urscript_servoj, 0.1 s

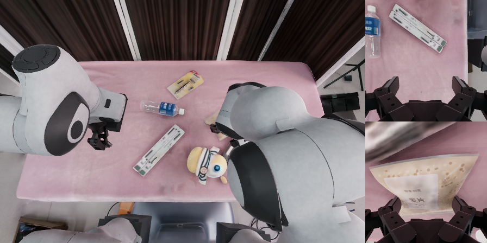R joints 26 26 -12 -133 126 163 -4, 517 -144 14, 46 30 -84, -55 84 0, 81. L joints -1 -42 -1 -153 -1 112 45, 330 238 314, 2 0 -100, -100 3 -2, 85. Camera 131 -4 873, 40 4 -92, 8 -100 -1
servoj([0.4561, 0.4501, -0.2032, -2.3129, 2.1981, 2.8381, -0.0772]) # right
rq_move(12) # right
servoj([-0.0154, -0.7341, -0.0131, -2.6706, -0.0117, 1.9519, 0.7862]) # left
rq_move(0) # left

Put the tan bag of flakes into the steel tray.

servoj([0.4549, 0.4020, -0.1949, -2.3372, 2.1496, 2.8633, -0.0421]) # right
rq_move(131) # right
